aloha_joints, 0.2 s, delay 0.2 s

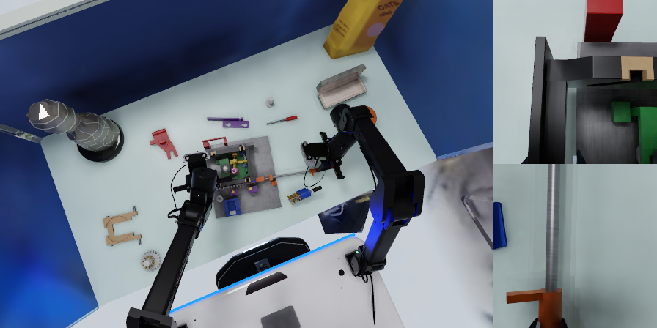R joints -12 125 90 -79 -24 -91, 318 -300 27, -29 47 -83, 89 -19 -42, 12. L joints -33 116 84 -25 -13 -20, 437 48 60, 55 -12 -83, -20 -98 1, 22. Camera 284 -35 968, 14 -6 -99, -37 -93 0
[-0.581, 2.024, 1.463, -0.428, -0.223, -0.343, 0.25, -0.202, 2.178, 1.564, -1.388, -0.420, -1.583, 0.14]

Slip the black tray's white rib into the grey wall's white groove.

[-0.589, 2.024, 1.461, -0.425, -0.224, -0.345, 0.24, -0.228, 2.118, 1.465, -1.293, -0.524, -1.616, 0.00]
